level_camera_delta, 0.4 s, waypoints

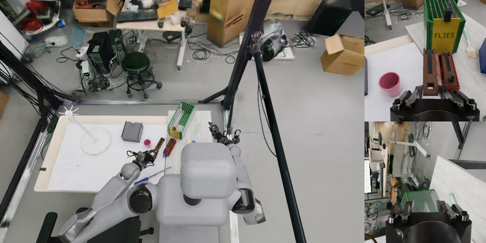R 174 1207 611, -35 45 82, 18 89 -41, 45. L -197 1274 445, 33 69 64, 89 -1 -45, 30. Camera 1365, -1 88 47, 100 1 0

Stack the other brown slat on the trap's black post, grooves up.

R500500500500500500499 L515501493499499502488
